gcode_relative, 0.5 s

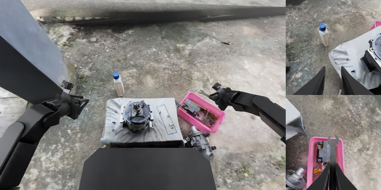R 552 -355 326, 57 30 -77, 70 -66 27, 11. L 471 276 446, 68 -35 -65, -46 -89 0, 29. Base. Camera 217 25 934, 50 -1 -87, 0 -100 1

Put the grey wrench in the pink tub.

T1 G91 G1 X42.1 Y-79.3 Z-9.9 A-1.5 B0.7 C-1.7 S0.0
T2 G91 G1 X0.0 Y0.0 Z0.0 A0.0 B0.0 C0.0 S30.1
